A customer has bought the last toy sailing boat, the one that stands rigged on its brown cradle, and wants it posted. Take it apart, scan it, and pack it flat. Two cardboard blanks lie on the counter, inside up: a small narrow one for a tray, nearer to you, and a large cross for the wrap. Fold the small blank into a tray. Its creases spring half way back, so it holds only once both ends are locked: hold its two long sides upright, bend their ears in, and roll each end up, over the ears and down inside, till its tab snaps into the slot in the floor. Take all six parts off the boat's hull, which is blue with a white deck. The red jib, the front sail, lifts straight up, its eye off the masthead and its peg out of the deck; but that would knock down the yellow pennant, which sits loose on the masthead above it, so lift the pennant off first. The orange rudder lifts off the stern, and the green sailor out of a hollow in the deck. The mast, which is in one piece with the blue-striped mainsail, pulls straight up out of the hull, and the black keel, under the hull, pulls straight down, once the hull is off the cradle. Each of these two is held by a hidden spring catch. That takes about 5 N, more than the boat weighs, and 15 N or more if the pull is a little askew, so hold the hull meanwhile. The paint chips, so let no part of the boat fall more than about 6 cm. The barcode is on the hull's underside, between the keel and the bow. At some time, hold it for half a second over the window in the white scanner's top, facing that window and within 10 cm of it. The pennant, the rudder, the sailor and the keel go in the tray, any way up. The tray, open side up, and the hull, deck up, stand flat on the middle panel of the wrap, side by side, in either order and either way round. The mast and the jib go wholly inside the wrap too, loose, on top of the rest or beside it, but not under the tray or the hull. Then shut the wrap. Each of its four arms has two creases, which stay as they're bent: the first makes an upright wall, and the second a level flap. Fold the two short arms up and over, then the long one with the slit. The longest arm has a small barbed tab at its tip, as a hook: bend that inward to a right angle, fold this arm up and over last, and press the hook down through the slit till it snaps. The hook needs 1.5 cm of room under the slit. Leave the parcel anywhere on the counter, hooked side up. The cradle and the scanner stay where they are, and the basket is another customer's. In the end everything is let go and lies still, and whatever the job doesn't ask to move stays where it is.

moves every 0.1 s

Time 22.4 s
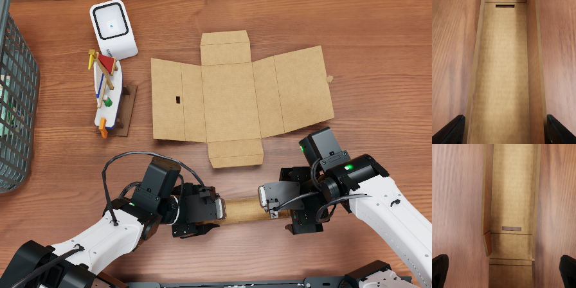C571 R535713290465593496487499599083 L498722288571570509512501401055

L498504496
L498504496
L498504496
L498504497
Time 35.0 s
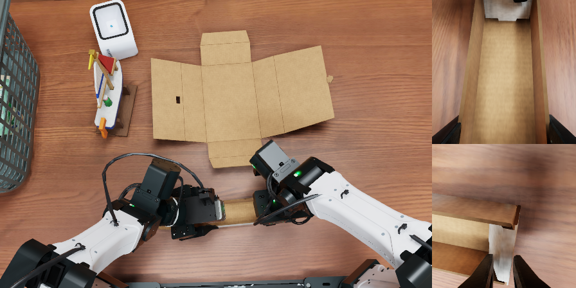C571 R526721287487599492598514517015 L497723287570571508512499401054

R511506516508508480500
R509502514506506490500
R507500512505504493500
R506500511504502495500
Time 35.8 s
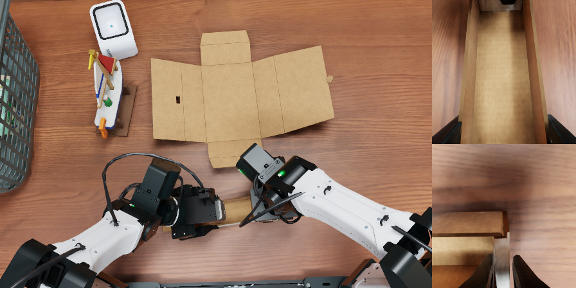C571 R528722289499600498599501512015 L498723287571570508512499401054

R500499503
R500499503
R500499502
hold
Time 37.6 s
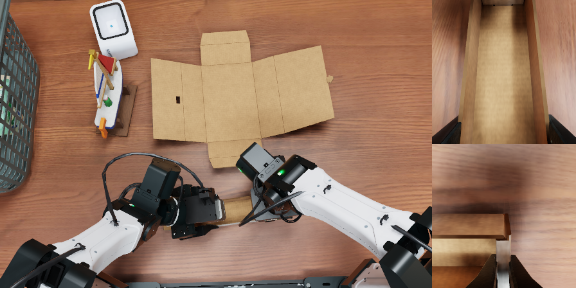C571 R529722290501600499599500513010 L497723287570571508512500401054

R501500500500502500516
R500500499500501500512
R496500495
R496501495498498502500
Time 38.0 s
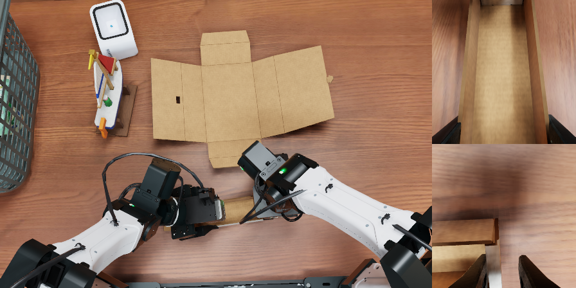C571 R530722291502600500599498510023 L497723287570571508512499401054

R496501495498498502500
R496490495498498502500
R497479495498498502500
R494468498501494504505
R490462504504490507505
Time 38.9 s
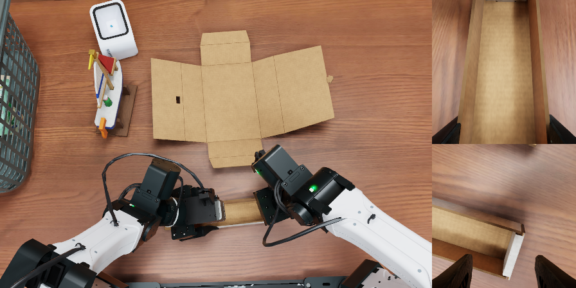C571 R527711292480597515590512542050 L497723287570571508512499401054

R487506489514446517519
R486506488515444517514
R484505487516443518519
R483504485516442519513
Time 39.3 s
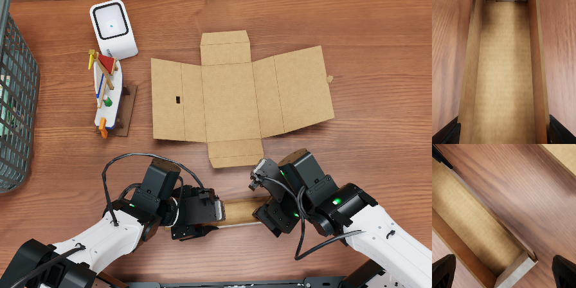C571 R524713292456589516557514581075 L497723287570571508512499401054

R481502484517441520519
R480501483518440522514
R482502483515448520512
R484499484513457519506
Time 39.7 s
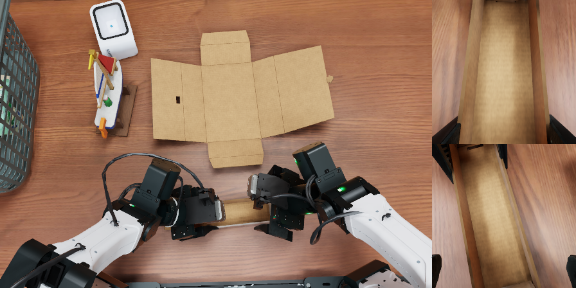C571 R521715290438579501509506599095 L497723287570571508512499401054

R487496488509471515500
R490495492505482511500
R492495494502490508500
R493495496500494506500
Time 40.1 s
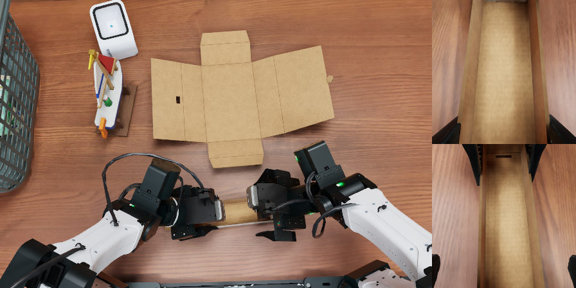C571 R519715288433574495492500600096 L497723287570571508512499401054

R494496497499496505500
R495497498499496504500
R496497499499497504500
R497497500500498503500
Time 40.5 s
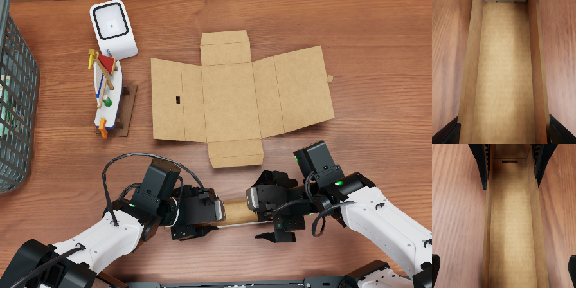C571 R519715287431572492489501599096 L497723287570571508512499401054

R498497502
R499498502
R499498503
R499498503
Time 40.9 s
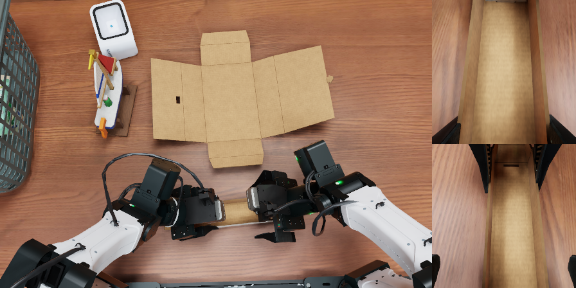C571 R518714287430571491488500599096 L497723287570571508512499401054

R500499502
hold
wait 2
R499508499
R498515498
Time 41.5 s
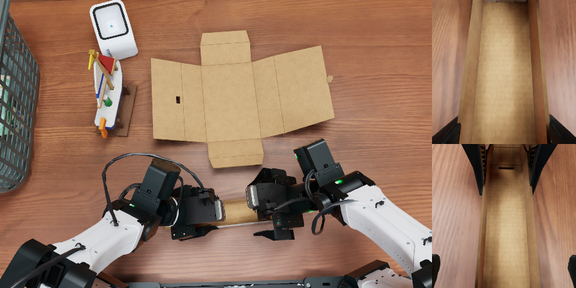C571 R517714289429570494488497599096 L497723287570571508512499401054

R500522497
R503527493495500497500
R504527493494501497500
R504526494496500497500
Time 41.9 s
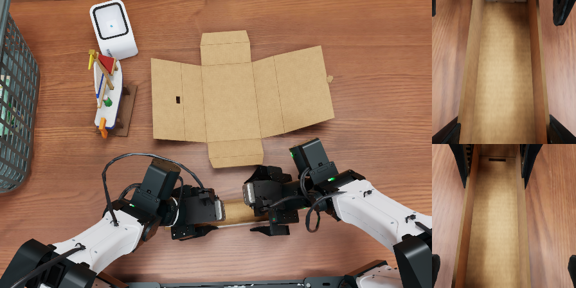C571 R516720291429570494488496599096 L497723287570571508512499401054

R505519492496500497500
R506514490496501497500
R506509490497501498500
R506509490497500498500
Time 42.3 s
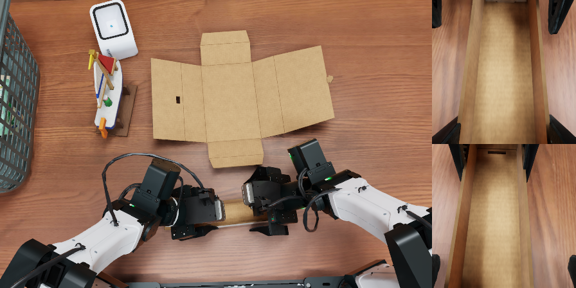C571 R516722291429570493488498599096 L497723287570571508512499401054

R505508491497500498500
R505508491497500498500
R504506492
R503504495
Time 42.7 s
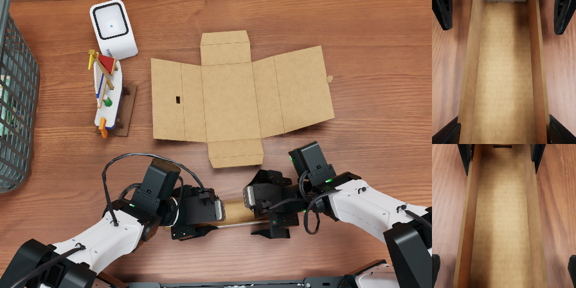C571 R517723289430571492488500599096 L497723287570571508512499401054

R502502498
R501502499
R501501499
hold
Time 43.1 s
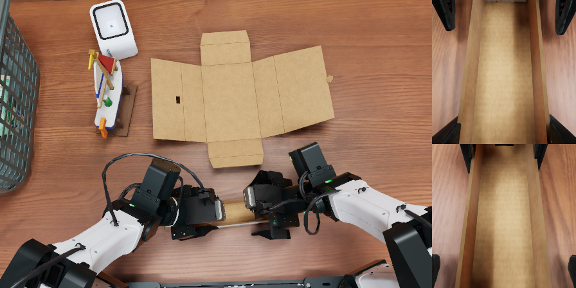C571 R517724289430571491488500599096 L497723287570571508512499401054

hold
hold
hold
R500500500500500500460
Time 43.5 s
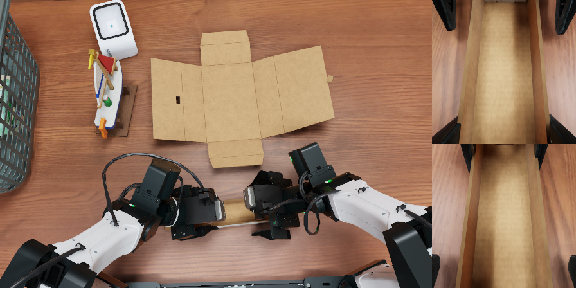C571 R517724289430571491488500599086 L497723287570571508512499401054

R500500500500500500460
R500500500500500500475
R500500500500500500493
hold
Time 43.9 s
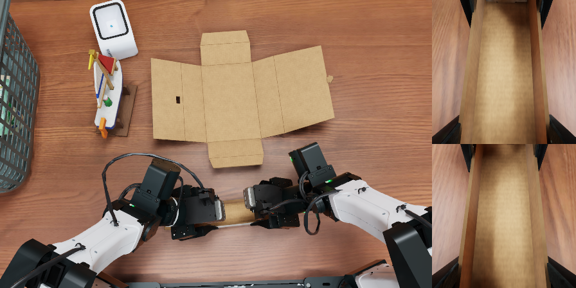C571 R518724289430571491488500599054 L497723287570571508512499401054

hold
hold
L500499500500500500522
L500499501500500500522
L500499501501500500511
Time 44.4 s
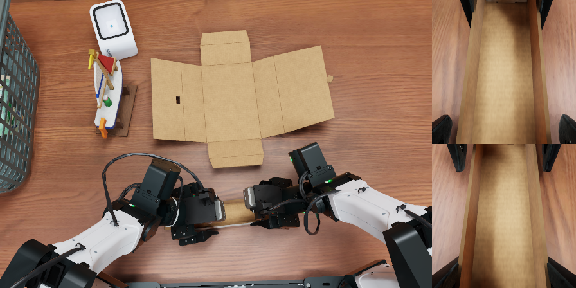C571 R518724289430571491488500599054 L497723287570571508512499401075

hold
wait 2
L495486500
L491472499
L485465502502500505500
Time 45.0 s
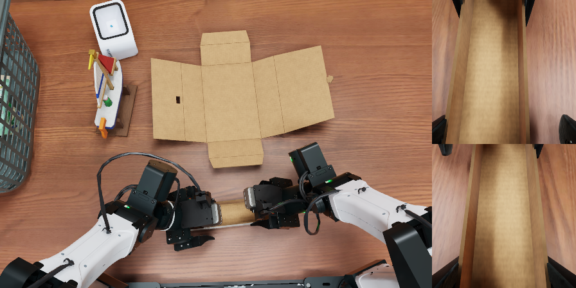C571 R518724289430571491488500599054 L494720284568573504512495401075

L482465508504501510500
L473479506503502521507
L465491506503502531507
L468498508505501529505
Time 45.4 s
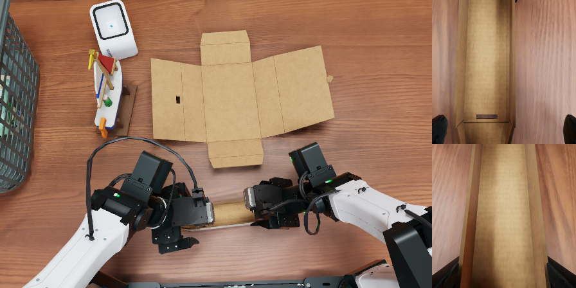C571 R518724289430571491488500599053 L487713282553585499512492401082

L474500511506501524500
L484501508505501516500
L491500507504501509500
L496500504502501505500
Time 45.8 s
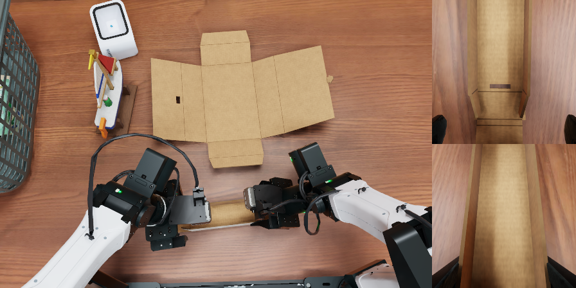C571 R518724289430571491488500599053 L480713284536593503512499401083

L498499502501501503500
L500498502
L501498502
L501499502
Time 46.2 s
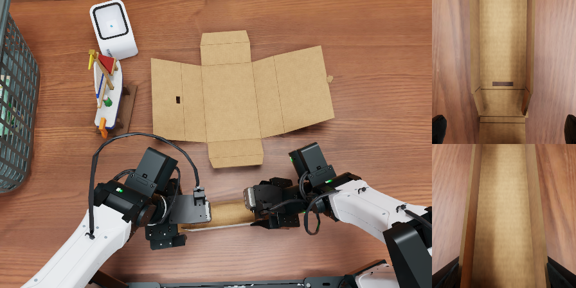C571 R518724289430571491488500599053 L480713284534594504512499401083

hold
hold
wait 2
L498509498
L496519498
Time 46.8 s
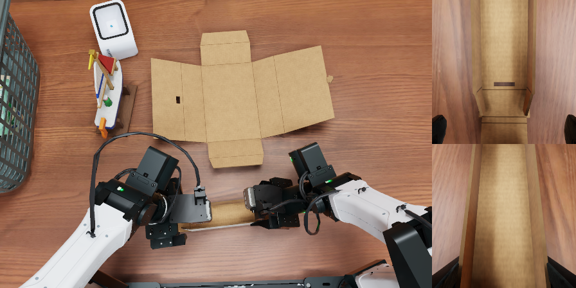C571 R518724289430571491488500599053 L481713285535594505511501401083

L497527499
L496534496496499501500
L495525495496499501500
L495516492497499501500
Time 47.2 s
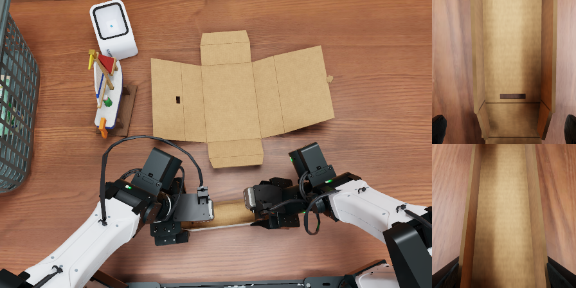C571 R518724289430571491488500599053 L481720287535594504510501401083

L495509493
L495508494
L495507494
L495507493
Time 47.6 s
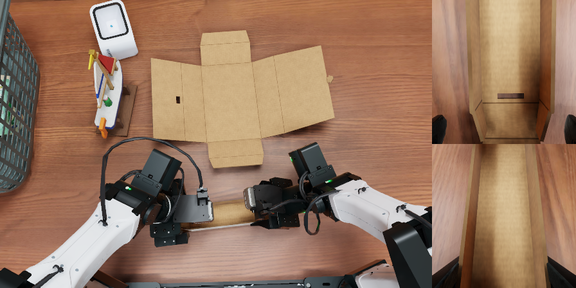C571 R518724289430571491488500599053 L481721286534594504510500401083

L496505495
L497502498
hold
hold
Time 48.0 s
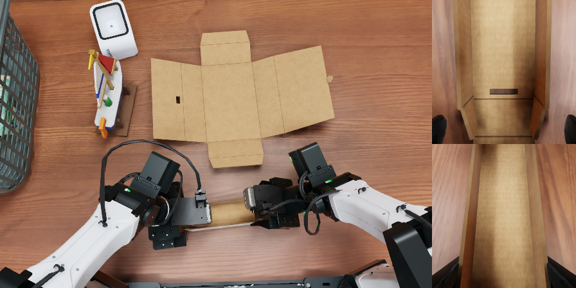C571 R518724289430571491488500599053 L480722285534594503511499401083

hold
hold
hold
L501500500500500500483
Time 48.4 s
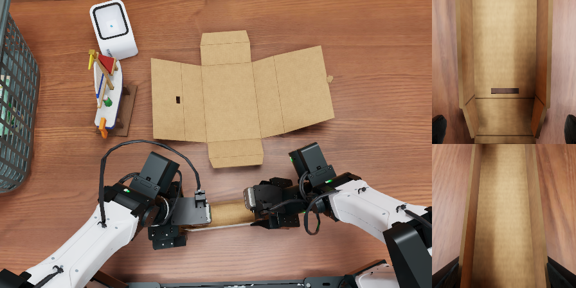C571 R518724289430571491488500599053 L480722285534594503511500401079

L501500500500500500483
L501500500499500500491
hold
hold
hold
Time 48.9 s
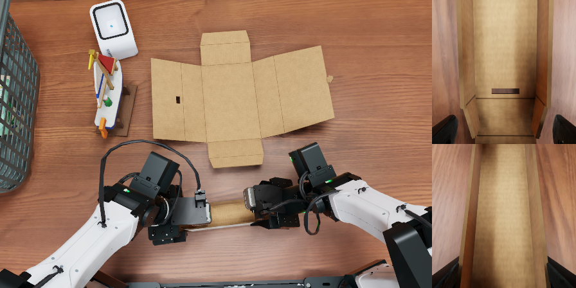C571 R518724289430571491488500599053 L480722285534594503511500401067

L502500499499500500481
L503500499499500500481
L505500499500500500476
L506500500500500500484
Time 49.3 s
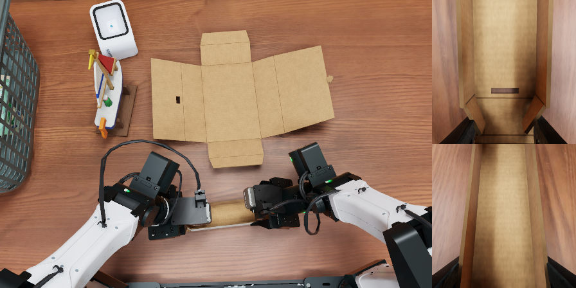C571 R518724289430571491488500599053 L480722285534594503511499401037

L506500501500500500486
L507500501500500500493
L506499501
L505498502
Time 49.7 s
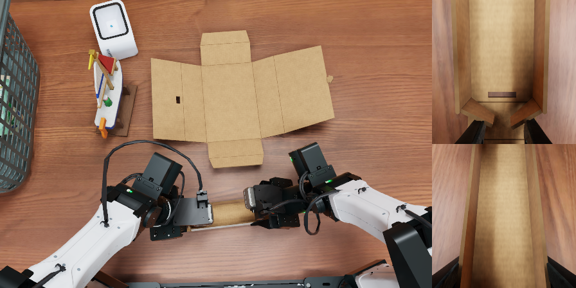C571 R518724289430571491488500599053 L481723284534594503511499401028

L504498502
L504498502
L504498503
L504498502
L504498503
L503498503
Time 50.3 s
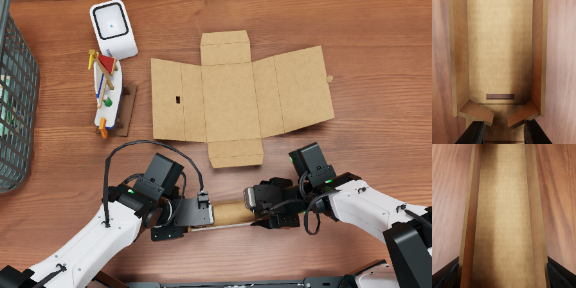C571 R518724289430571491488500599053 L481723284534594502511499401028

L503498503
L502498504
L502498503
L502498503
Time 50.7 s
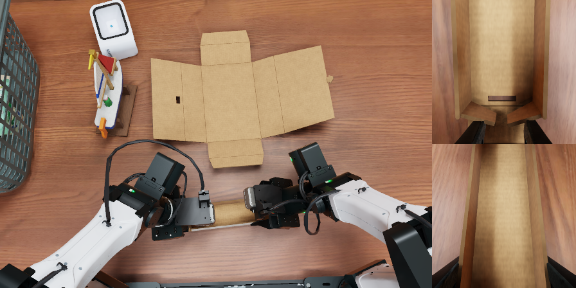C571 R518724289430571491488500599053 L482723285533594503511499401028

L501498502
L501499501
hold
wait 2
L496492500
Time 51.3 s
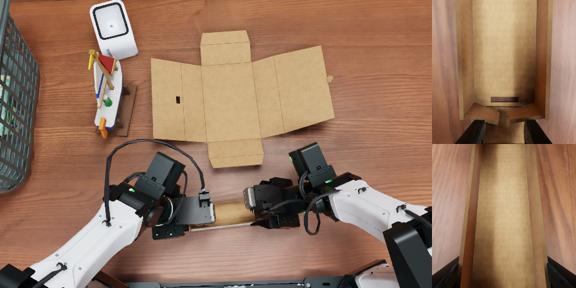C571 R518724289430571491488500599053 L482722285534594503511499401028

L493484500
L486474499499495500500
L481469499499491499500
L478479500495476500500
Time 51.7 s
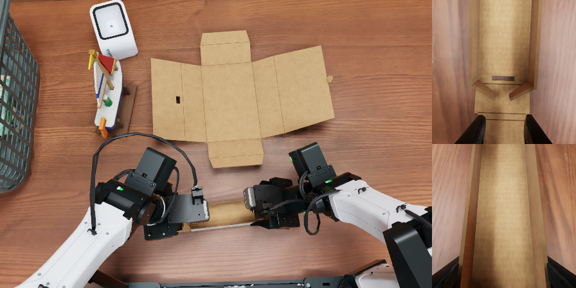C571 R518724289430571491488501599053 L478714284532595504518498402028

L479490500491463501500
L477499497485452502500
L474502496483445503500
L472504496483442504500
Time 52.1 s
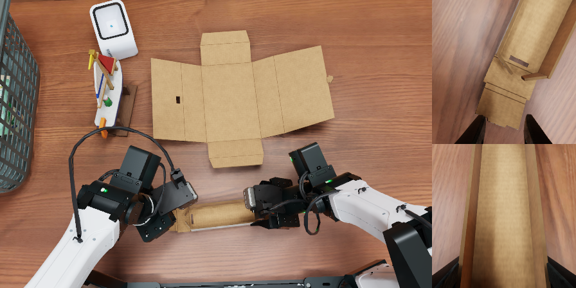C571 R518724289430571491488501599053 L473712284531595505552488415028

L472505495483441505500
L471506494482440505500
L470507493482440505500
L472508493483444505500
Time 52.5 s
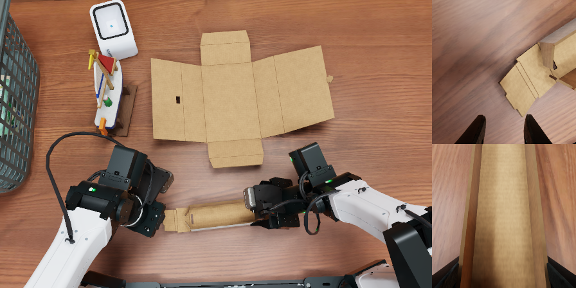C571 R518724289430571491488501599053 L466713284525597505592479467028

L475510493484448505500
L483516493487461505500
L489523492490472505500
L494530491492483505500
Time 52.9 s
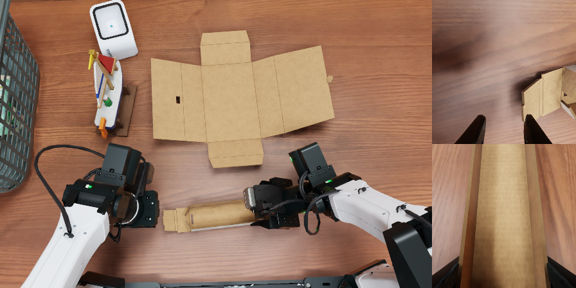C571 R518724289430571491488501599053 L464715286522597507597477504028

L496535487492490505500
L495527485493495504500
L492518484494497504500
L491512486495498504500
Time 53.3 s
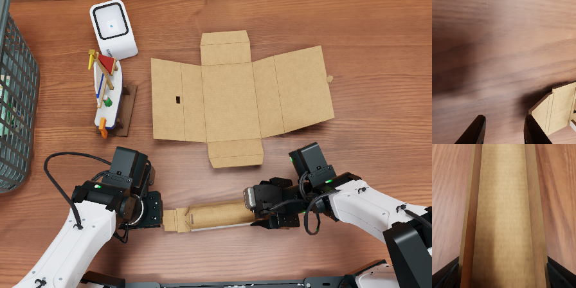C571 R518724289430571491488501599053 L465720286522597505597478510028

L492511487496499504500
L492510487496499504500
L492510486495499504500
L493508489496499504500
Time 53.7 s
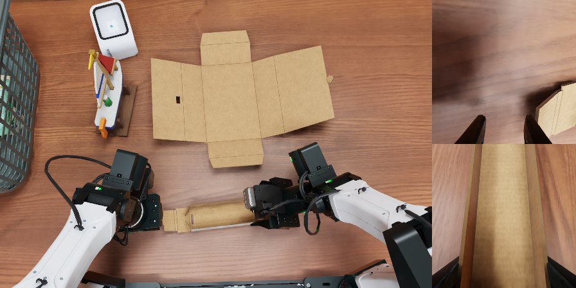C571 R518724289430571491488501599053 L464722284520598504597479511028

L495505493498499503500
L497503495
L498501497
hold
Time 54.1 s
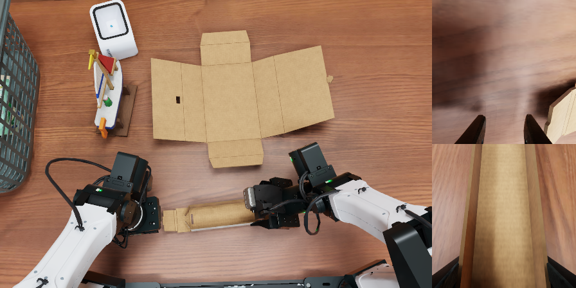C571 R518724289430571491488501599053 L463723283518598502598482512028

hold
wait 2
L509499501500501497500
L517498502500501495500
L521494503501500488500
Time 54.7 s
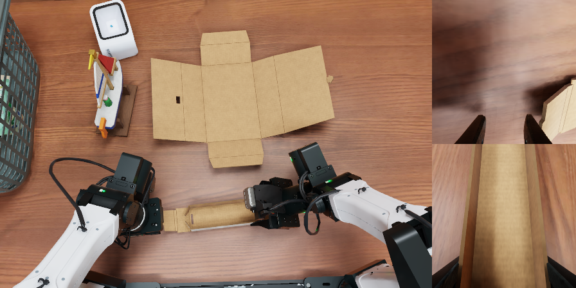C571 R518724289430571491488501599053 L465723282519598502598481511028

L523490505502498480500
L526488505503499470500
L529487504504500462500
L532487503505503458500
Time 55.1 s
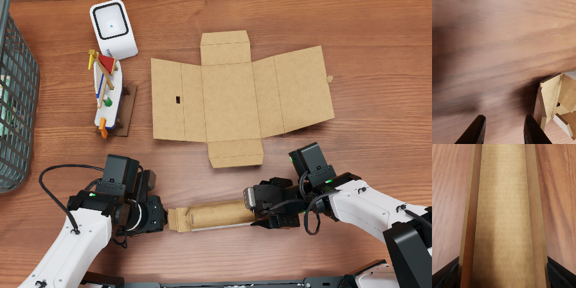C571 R518724289430571491488500599053 L470722284542591506590458514027

L534486502506505456500
L535486500505506461500
L534487499504506466500
L531486500503504476500
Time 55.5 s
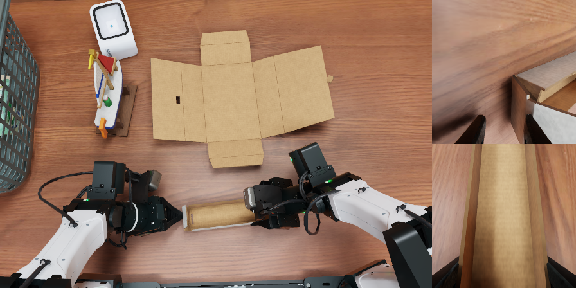C571 R518724289430571491488500599053 L478721285568573509572431509027

L527487499501503483500
L523489499500501489500
L521491499499501491500
L517493499496500510495
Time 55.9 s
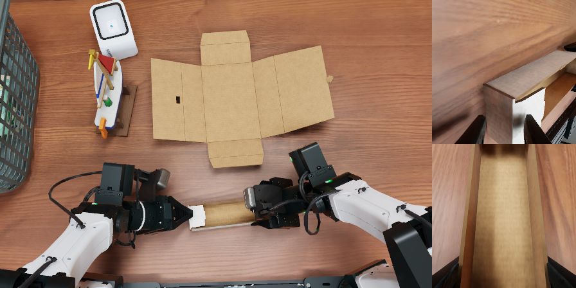C571 R518724289431572492488500599053 L484720285573568508568427507026

L512496498494500530495
L504499508497497545493
L499501520502494552495
L497504519502493550492
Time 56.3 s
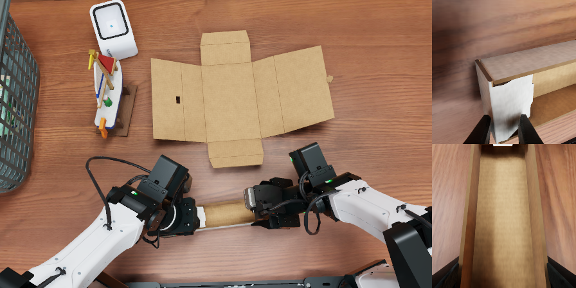C571 R518724289431572491488500599053 L486720281534594496594467507019

L495507518503493547494
L496505517505493530500
L497502516506494516500
L498499514506495506500
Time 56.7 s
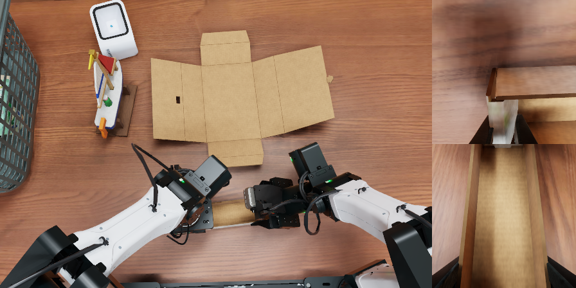C571 R518724289431572492488500599053 L486723282503600495600497509015

L501497513505497503500
L501497512504498502500
L501497511504499502500
L501497510503499501500
